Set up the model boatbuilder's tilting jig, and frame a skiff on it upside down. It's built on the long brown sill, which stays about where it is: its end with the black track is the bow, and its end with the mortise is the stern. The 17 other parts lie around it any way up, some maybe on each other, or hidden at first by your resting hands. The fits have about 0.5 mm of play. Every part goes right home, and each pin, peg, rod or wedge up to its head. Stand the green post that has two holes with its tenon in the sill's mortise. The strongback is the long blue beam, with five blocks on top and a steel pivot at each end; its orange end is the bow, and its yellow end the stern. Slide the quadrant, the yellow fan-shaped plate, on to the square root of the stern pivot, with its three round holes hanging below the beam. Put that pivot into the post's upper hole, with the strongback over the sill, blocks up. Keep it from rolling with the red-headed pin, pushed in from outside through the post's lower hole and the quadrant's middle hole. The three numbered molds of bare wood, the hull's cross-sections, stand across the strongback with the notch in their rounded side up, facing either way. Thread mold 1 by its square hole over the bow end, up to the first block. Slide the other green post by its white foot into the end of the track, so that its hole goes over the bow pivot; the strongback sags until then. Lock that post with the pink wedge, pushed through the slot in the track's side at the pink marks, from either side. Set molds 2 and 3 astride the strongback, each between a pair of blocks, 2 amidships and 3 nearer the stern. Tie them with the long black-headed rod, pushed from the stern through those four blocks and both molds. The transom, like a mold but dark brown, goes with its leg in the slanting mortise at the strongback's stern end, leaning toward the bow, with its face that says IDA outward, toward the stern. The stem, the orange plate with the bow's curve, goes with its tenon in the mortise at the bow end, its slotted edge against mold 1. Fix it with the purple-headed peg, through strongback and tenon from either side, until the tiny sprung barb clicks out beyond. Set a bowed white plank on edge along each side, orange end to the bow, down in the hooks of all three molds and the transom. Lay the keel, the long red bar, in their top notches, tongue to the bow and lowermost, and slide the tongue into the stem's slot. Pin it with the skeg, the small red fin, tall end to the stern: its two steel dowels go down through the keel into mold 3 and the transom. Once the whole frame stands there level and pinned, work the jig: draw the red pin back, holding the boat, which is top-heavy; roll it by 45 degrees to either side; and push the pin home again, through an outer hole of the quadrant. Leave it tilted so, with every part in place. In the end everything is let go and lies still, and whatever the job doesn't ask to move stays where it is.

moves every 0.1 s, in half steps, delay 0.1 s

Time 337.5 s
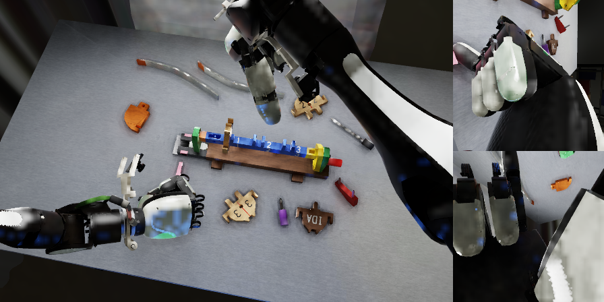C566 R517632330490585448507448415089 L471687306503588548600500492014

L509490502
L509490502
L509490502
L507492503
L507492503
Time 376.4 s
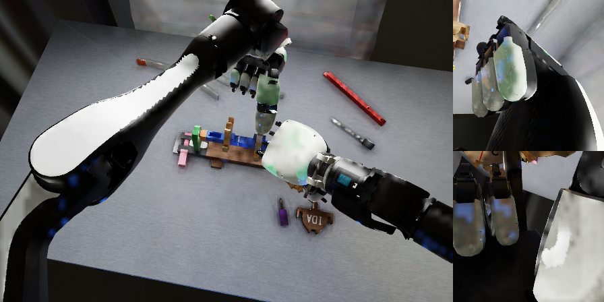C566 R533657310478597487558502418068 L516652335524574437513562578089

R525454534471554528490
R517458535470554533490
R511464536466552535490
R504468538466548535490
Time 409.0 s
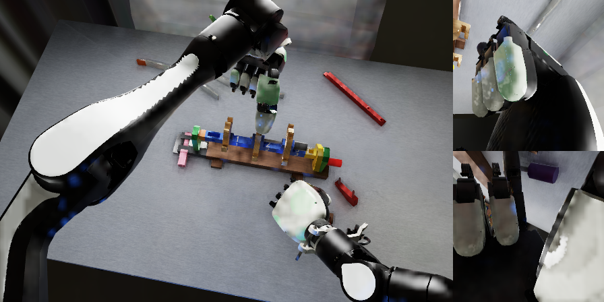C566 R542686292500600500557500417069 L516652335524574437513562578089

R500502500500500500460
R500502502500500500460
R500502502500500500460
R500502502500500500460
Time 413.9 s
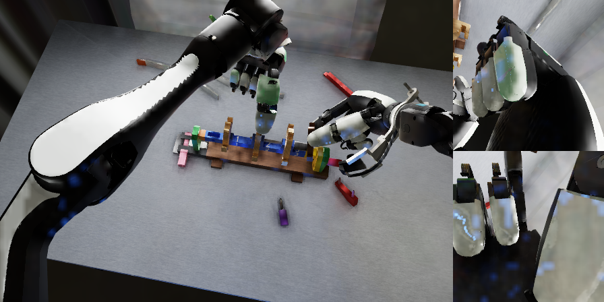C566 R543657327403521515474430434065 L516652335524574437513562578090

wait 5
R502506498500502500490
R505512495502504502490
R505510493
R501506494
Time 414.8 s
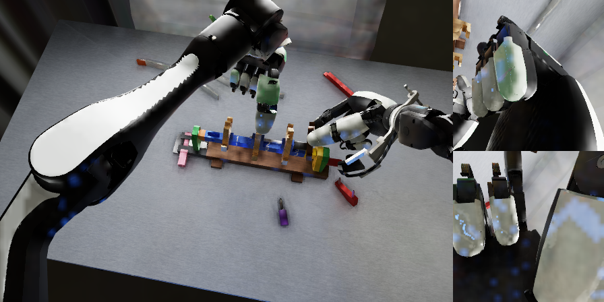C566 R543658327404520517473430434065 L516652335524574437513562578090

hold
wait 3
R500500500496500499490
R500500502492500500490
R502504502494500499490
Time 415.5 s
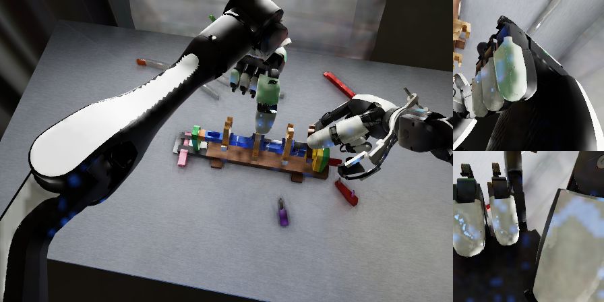C566 R543659326404521517473428436065 L516652335524574437513562578090

R501504504
R500504500
R500504500
R500506500
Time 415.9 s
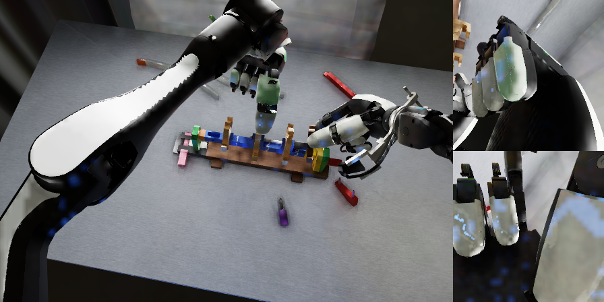C566 R543659327404521517473428436065 L516652335524574437513562578090

R502508500
R502510500
R502510500
R500506500
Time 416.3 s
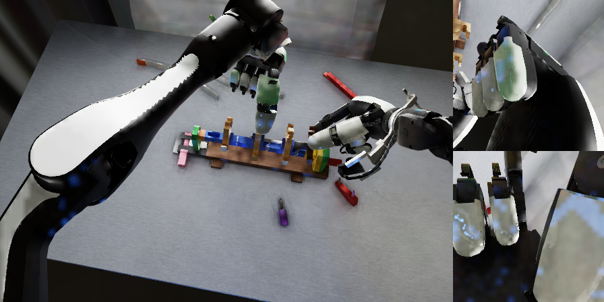C566 R544661327404521517473428436065 L516652335524574437513562578090

hold
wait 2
R500506500
R502508500
R502510500
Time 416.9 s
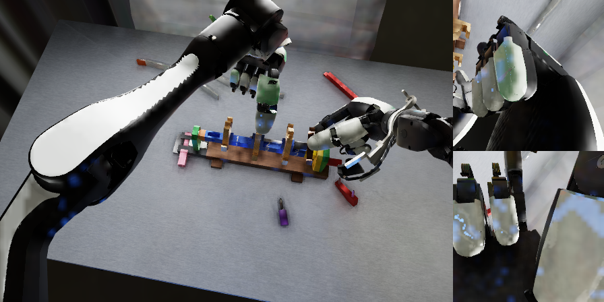C566 R544662327404521517473428436065 L516652335524574437513562578090

R502510500500502498490
R502510500
R502510498
R502506500
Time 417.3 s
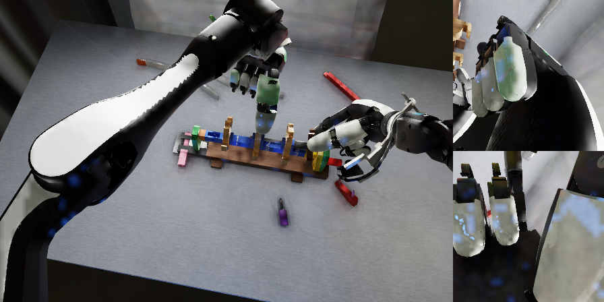C566 R544663327404521518472428437065 L516652335524574437513562578090

hold
hold
hold
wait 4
R500502500502500500515
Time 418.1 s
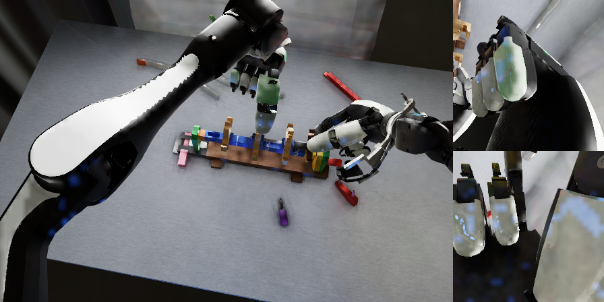C566 R544663327404521518472428437065 L516652335524574437513562578090

R500502500502500500515
R500504498500498498512
R499502496500498498507
R500500498500500500506
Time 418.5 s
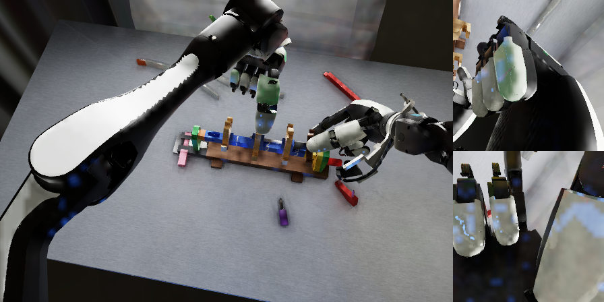C566 R544664327404523517472429436070 L516652335524574437513562578090

R500496502500502502505
R500496502
R500496502
R498496500
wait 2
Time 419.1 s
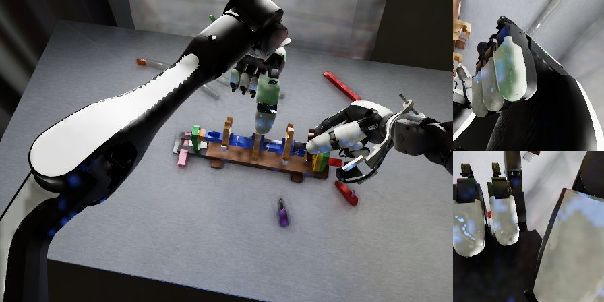C566 R544664326404522518472428436070 L516652335524574437513562578090

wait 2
R512486500 L483504506501494504500
R522472498 L465508511504490507500
R530456498500502502510 L437512521509482515500
R532448498502502502510 L417518525510478518500
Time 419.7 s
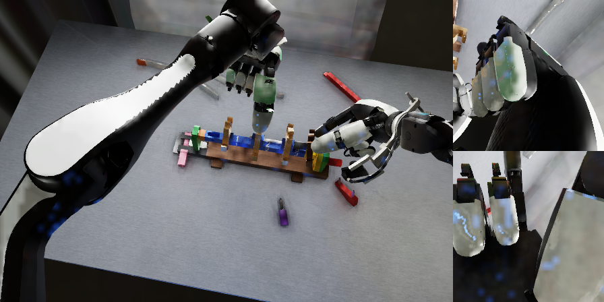C566 R548659326404522517472429436073 L509654338525578443502558581090

R518462498500502500517 L394522529513472524496
R502476502500502500514 L378526533518466527500
R490490500500498500514 L366528533520466529494
R482492500500496500510 L362530532522464530500
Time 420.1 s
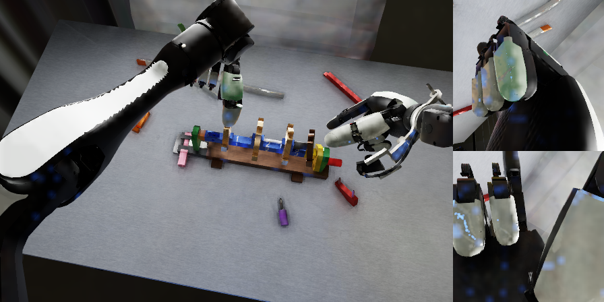C566 R550654326404522518471429436086 L487658345522589460473545585088

R488496500500498500508 L359530530524464530493
R492498500500500502506 L361532528524464530495
R496500501500500500505 L366536525524464528494
L372538522524466526500
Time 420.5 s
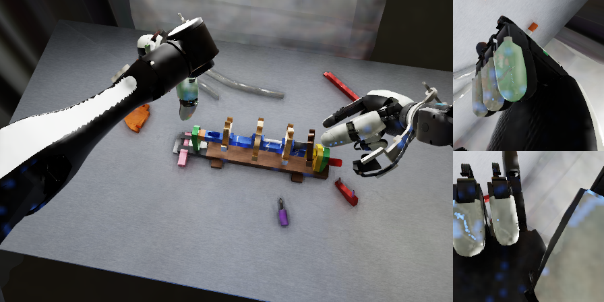C566 R548654326404522518471429436089 L462665352513598483445522581081

L389544516523470524500
L405546513523474522500
L438552506518482517500
L465556501511490512500
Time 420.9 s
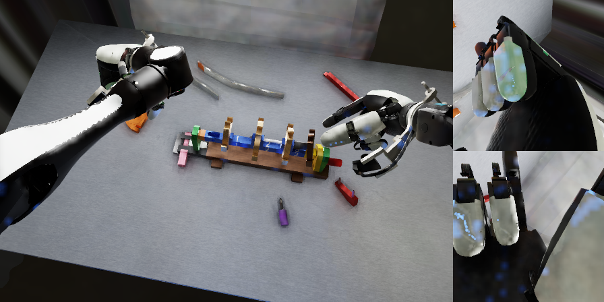C566 R548654326404522518471429436089 L446672354504600499431503572080

L489552496503496505500
L501544496
L504524499
L504510499
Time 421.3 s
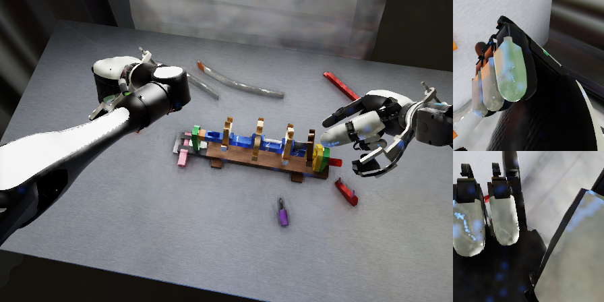C566 R548654326404522518472429436089 L444680354501600500430501571080

hold
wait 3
L502510500500502502500
L502520502
L502524500
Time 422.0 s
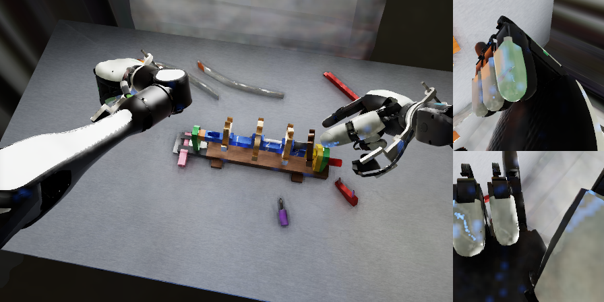C566 R548654326404522518472429436089 L445682354500600501430500571080

L502524500
L500518498
L500514498
L500510500
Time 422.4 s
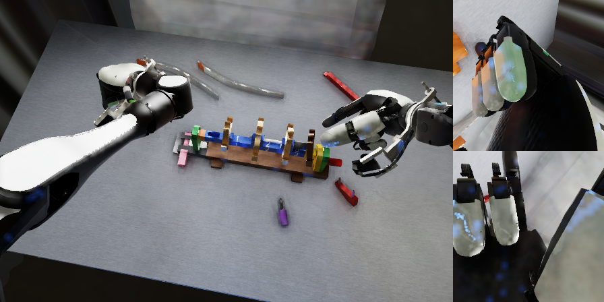C566 R548654326404522518472429436089 L445685354500600501430500572080

L502506500
L502504500
L502504500
L502504500
L502506500
L502504500
L502504500
L502504500
L502504500
L502504500
L502504500
L502504500
L502504500
L502504500
L500504500500502500460
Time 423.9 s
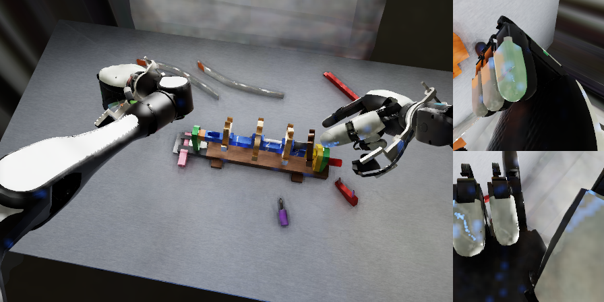C566 R548654326404522518472429436089 L445685354499600500430499571080

L502504500500502500460
L496504501500502500460
L490504500500500502460
L488504500500500502460
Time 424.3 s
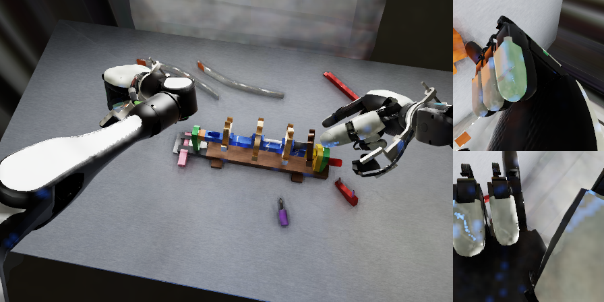C566 R548654326404522518472429436089 L447686354501600500431500572051

L488504500500500500460
L488504500500500500460
L486500501
L485496499
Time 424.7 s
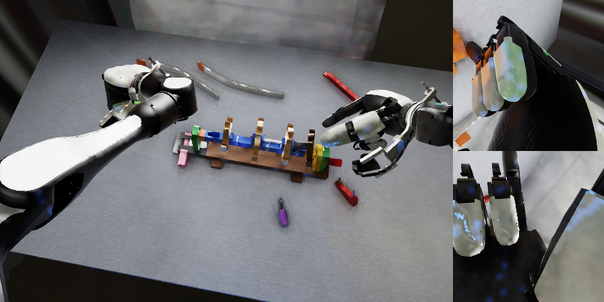C566 R548654326404522518472429436089 L447686354501600500431501573051

L485486499
L485478499
L488468500
L492462502
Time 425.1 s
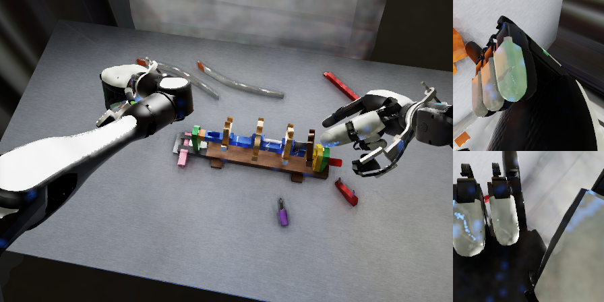C566 R548654326404522518472429436089 L446684353501600500432501573051

L495466503
L493474504
L494482501
L494488501
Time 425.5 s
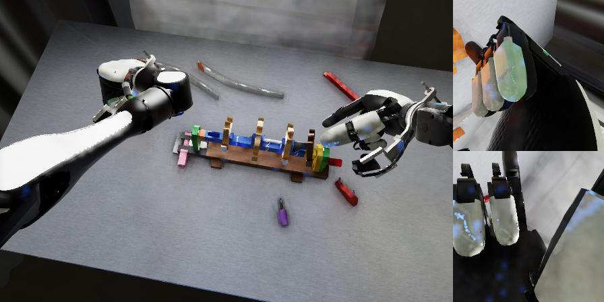C566 R548654326404522518472429436089 L446681354502600500432501573051

L494490501
L494490501
L496490501
L496492501
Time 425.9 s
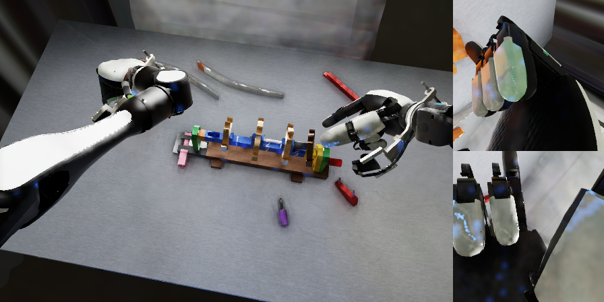C566 R548654326404522518472429436089 L446680354501600500431501573051

L496496501
hold
hold
hold
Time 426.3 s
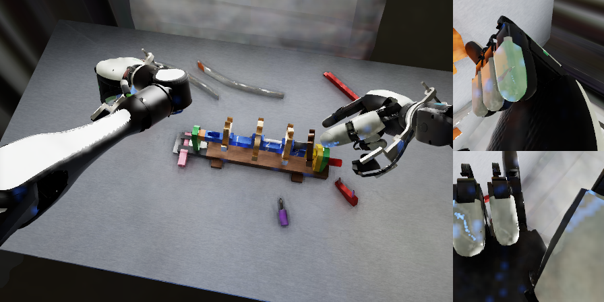C566 R548654326404522518472429436089 L445680354501600500431500573051

hold
R501494496493506507500 L517490494499494494490
R502488491486512513500 L535480489498488488490
R503482485477520519496 L560464486498482478490
R506478480470524522500 L576452481496478470490
R505470475463528530490 L599440476496474460490
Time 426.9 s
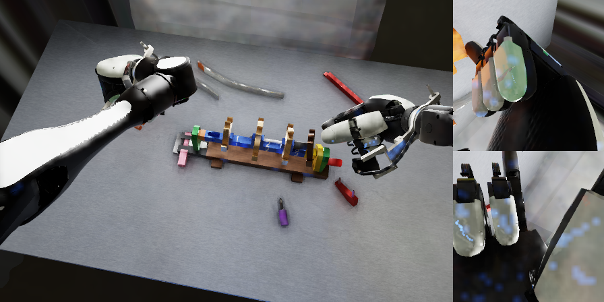C566 R548650323405512529475415454088 L456672350518598499422515561051

R504466471458532535492 L613432471495470454490
R506464468454536536487 L620426468492470451490
R505466466450536537490 L622426467492470449490
R503466465450534537486 L624430469491470447490
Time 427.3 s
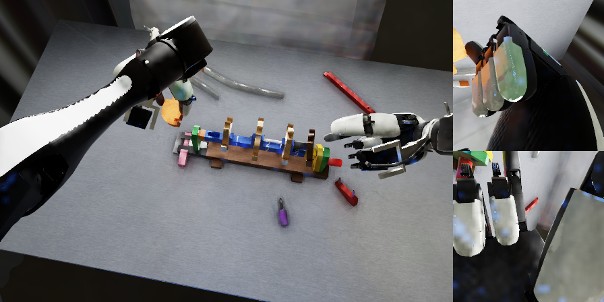C566 R548644319413501549490402485076 L476660345547588502420541544051

R502466467451534538490 L624434467489470443490
R501468465450532537487 L625440465487472444490
R504468467450532537491 L625446461487472445490
R502466469450532537487 L622454457487474447490
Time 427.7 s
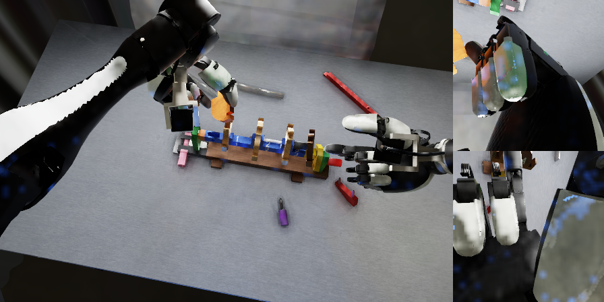C566 R548636313430501571521405523060 L504647337579561512438576519051

R502468469448532537490 L619458452487478447490
R500468469449532539486 L604464457490482451490
R498470472449532539490 L592468461493486455490
R497470476450532537487 L575476469496488462490
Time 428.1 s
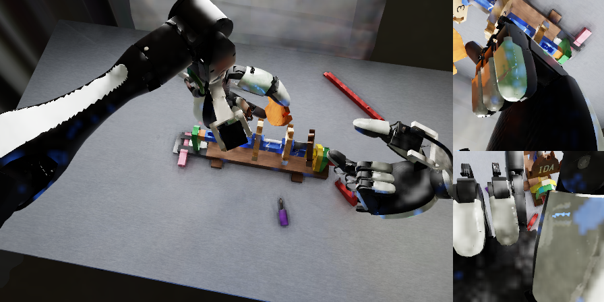C566 R548629309447513584553428545044 L525639330592532521465594507051

R498472478450530537491 L562482471498490468490
R496474480451530538487 L546488476497492474490
R496476482449530539490 L537490480498494480490
R494482489448532537493 L518496490500498490490
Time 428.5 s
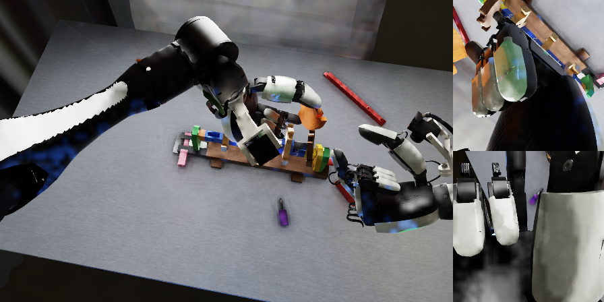C566 R547625306459530586576460550031 L534636326595518526480598504051

R493484493450532537500 L507500495
R490492500452530536500
R491498504454530536500
R488506511459528531500
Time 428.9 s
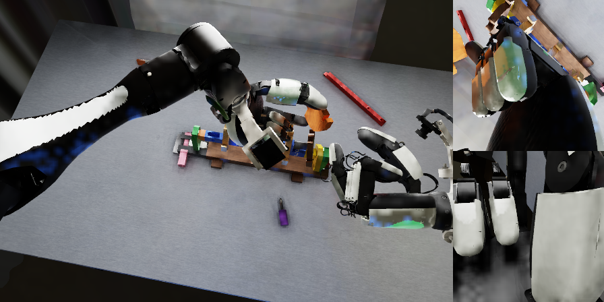C566 R545623306467551580592498539029 L534636325595517526482598504051

R487510515462524526500
R486518521473518520500
R485522527484512513500
R485528527489506506500
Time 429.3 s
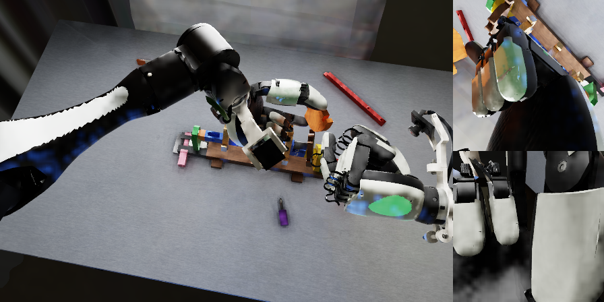C566 R542626311469561573595519525029 L534636325595517526482598504051

R489526527
R495516517
R499510506
R500504502
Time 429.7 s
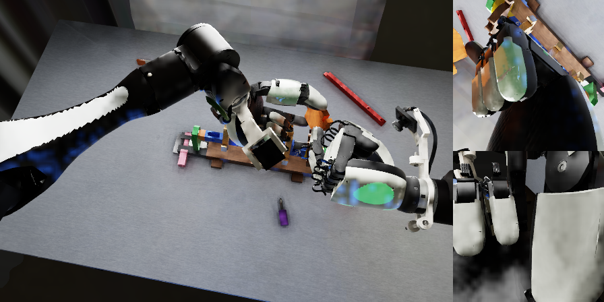C566 R541629314469562572595520524029 L534636325595517526482598504051

R502502502
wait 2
R502508508504500497500
R501514514505502495500
R495518517
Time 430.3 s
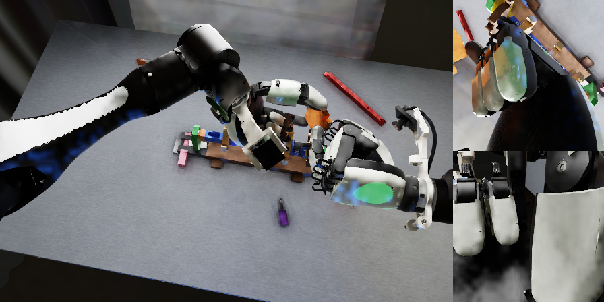C566 R541630315471561573596518523029 L534636325595517526482598504051

R493518518
R493516516
R493516516
R494512511
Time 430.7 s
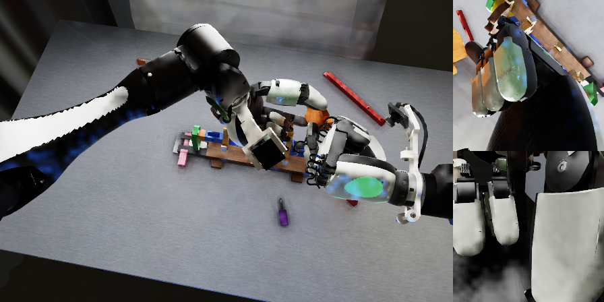C566 R540633318471561574596517523029 L534636325595517526482598504051

R495508507
R498504502
hold
hold
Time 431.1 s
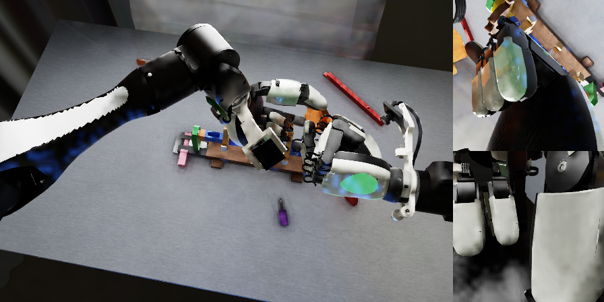C566 R539634319471561573596517523029 L534636325595517526482598504051

hold
R500502500498500500473
R500502500498500500473
R500500500500500500486
R500500500500500500494
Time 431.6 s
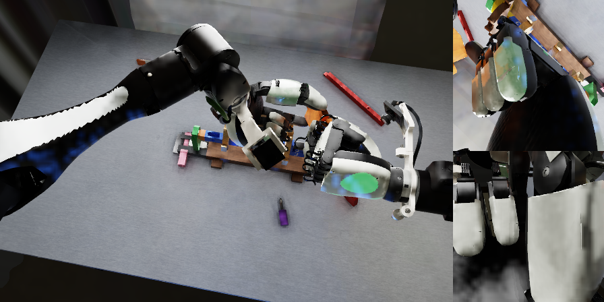C566 R540634319471562573596517523009 L534636325595517526482598504051

R500500500500500500494
R498500500500500500494
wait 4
L500500500500500500520
L500500500500500500520
L500500500500500500517
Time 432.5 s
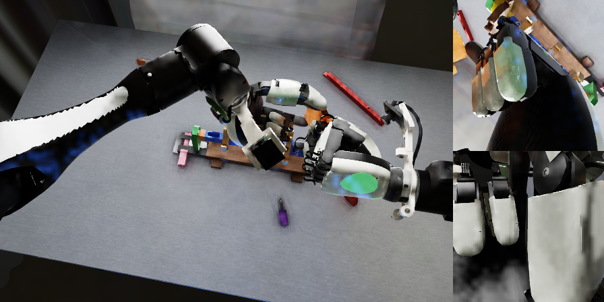C566 R540634319472562573596517523009 L534636325595517526482598504055

L500500500500500500510
L500500500500500500507
L500500500500500500506
L500500500500500500505
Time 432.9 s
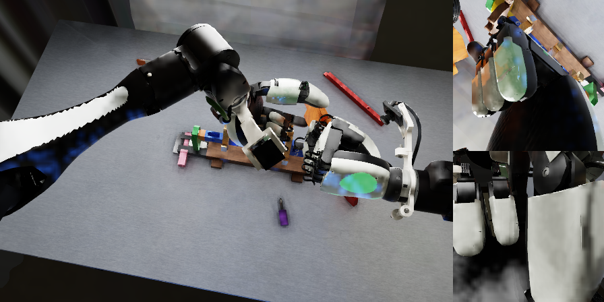C566 R539634319471562573596517523009 L534636325595517526482598504061

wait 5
L481496496
L464494491
R496498501507494495495 L441494489510510508506
R490498502514488489495 L427494490520518518506
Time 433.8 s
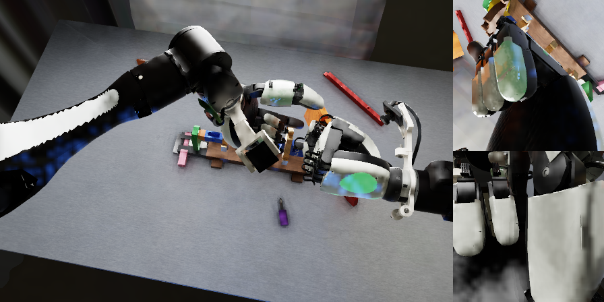C566 R539634319471561574596516524009 L529636323596518522480598507062

R482498504525480481495 L417496492532528528509
R476498505530476478495 L413498491539536533509
R471500506537470472495 L413502491542538536511
R467500507544466467495 L413504493542540538510
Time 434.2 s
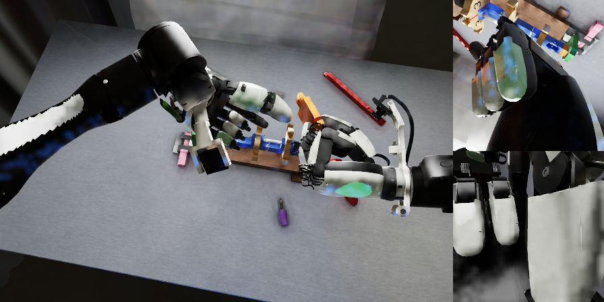C566 R535634320467548581590489543009 L511637322592539503464582544069

R465502507548464464495 L417508492542542538512
R465502507548462464495 L419508494544540538510
R465502509545462462495 L421510493542540538511
R464502511547462462495 L423512493542540538509
